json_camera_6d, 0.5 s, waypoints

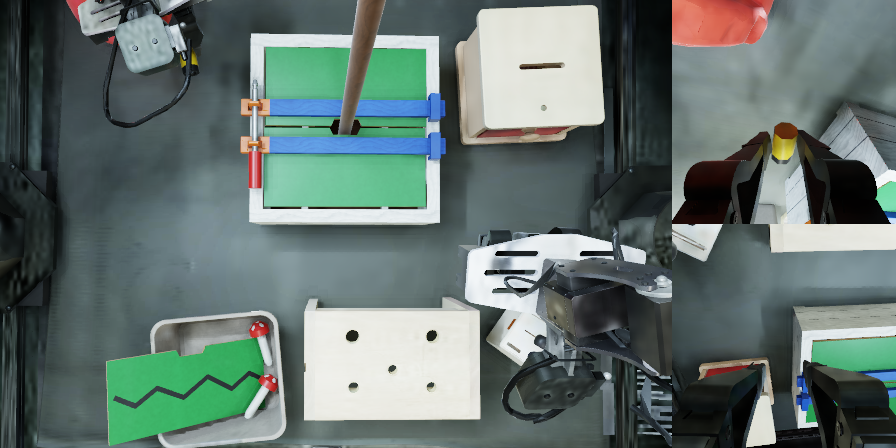R 168 19 494, -11 -15 98, -99 -2 -11, 30. L -193 -219 625, 14 34 93, 94 -34 -2, 21. Camera 701, 3 -3 -100
{"right": {"position": [0.168, 0.019, 0.494], "rotation": [-0.035, 0.988, 0.148, -0.993, -0.018, -0.115], "gripper": 0.030}, "left": {"position": [-0.193, -0.219, 0.625], "rotation": [-0.311, -0.876, 0.368, 0.939, -0.342, -0.021], "gripper": 0.021}}

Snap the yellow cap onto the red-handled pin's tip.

{"right": {"position": [0.167, 0.019, 0.494], "rotation": [-0.034, 0.988, 0.148, -0.993, -0.017, -0.116], "gripper": 0.030}, "left": {"position": [-0.120, -0.225, 0.556], "rotation": [0.030, -0.929, 0.368, 0.994, -0.011, -0.110], "gripper": 0.000}}
